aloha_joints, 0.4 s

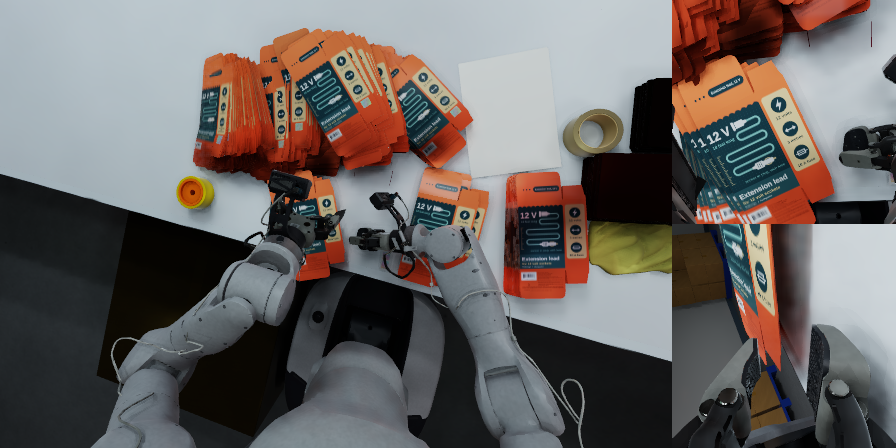R joints -60 -85 46 -53 -8 -15 63, 297 117 39, -22 87 -43, 18 -40 -90, 31. L joints 87 -56 -67 -135 74 38 -77, 368 204 224, 62 -1 -79, -2 -100 0, 120. Camera 378 41 859, -7 17 -98, 24 -96 -18
[1.522, -0.975, -1.167, -2.355, 1.300, 0.657, -1.337, 1.00, -1.040, -1.482, 0.796, -0.923, -0.137, -0.267, 1.097, 0.25]

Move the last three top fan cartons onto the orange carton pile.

[1.523, -0.974, -1.168, -2.356, 1.299, 0.655, -1.337, 1.00, -1.025, -1.519, 0.785, -0.851, -0.152, -0.302, 1.072, 0.25]
